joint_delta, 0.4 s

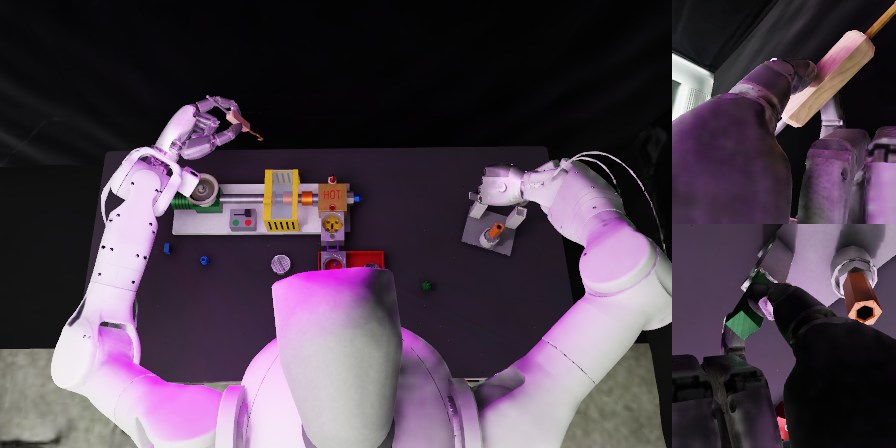R joints 120 -45 -72 70 -121 -48 25, 507 -355 122, 40 -9 -91, -36 -93 -7, 12, tips -45 -84 196, -44 -103 196, -28 -77 98, -6 -78 91, 12 -85 82. L joints 51 -51 55 83 -56 14 8, 568 187 377, 14 -98 -12, 99 14 1, 12, tips -43 87 192, -44 108 193, -26 79 99, -6 81 93, 13 87 83. Camera 22 17 1262, 35 -1 -94, -3 -100 0

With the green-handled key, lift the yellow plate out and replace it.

R490502502495497497493488t500501500i500500500l500500500 L500500500500500500500488t500500500i500499500m500500500r500500500
